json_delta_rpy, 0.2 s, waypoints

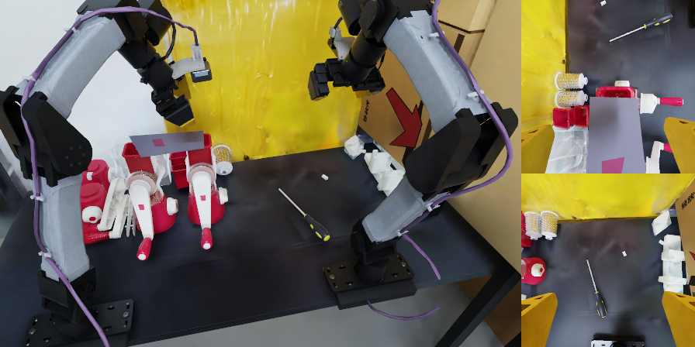R 254 -285 347, 55 2 -84, 1 -100 -2, 93. L 306 49 319, 13 -49 -86, -99 -5 -12, 92. Camera -371 20 665, 76 -16 -63, -20 -98 1

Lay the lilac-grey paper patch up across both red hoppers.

{"done": true}
